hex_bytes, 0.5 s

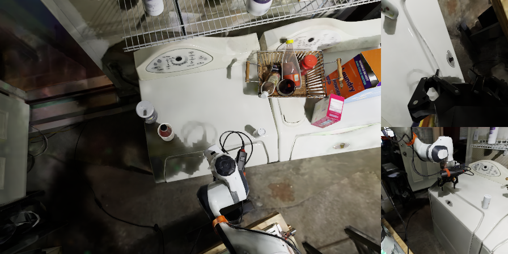R 131 1073 30, 5 100 4, -20 5 -98, 88. Camera 1134, 0 98 20, 100 0 0

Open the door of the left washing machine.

8257A28BF7CB7D55EA018
